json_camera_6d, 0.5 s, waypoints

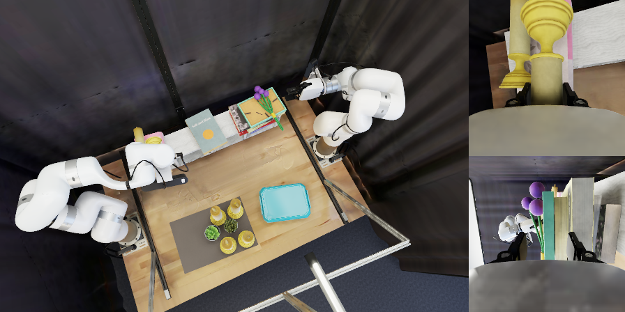R 254 -290 1379, -97 25 -8, 0 31 95, 51. L -326 24 1249, -31 9 95, 93 -17 32, 40. Camera 1481, 0 -31 -95
{"right": {"position": [0.254, -0.290, 1.379], "rotation": [-0.258, -0.918, 0.302, 0.002, 0.311, 0.950], "gripper": 0.051}, "left": {"position": [-0.326, 0.024, 1.249], "rotation": [-0.192, -0.981, 0.036, 0.933, -0.171, 0.318], "gripper": 0.040}}

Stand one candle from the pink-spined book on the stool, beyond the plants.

{"right": {"position": [0.254, -0.290, 1.379], "rotation": [-0.258, -0.918, 0.301, 0.002, 0.311, 0.951], "gripper": 0.052}, "left": {"position": [-0.267, 0.133, 1.100], "rotation": [-0.213, -0.846, 0.489, 0.967, -0.110, 0.230], "gripper": 0.000}}
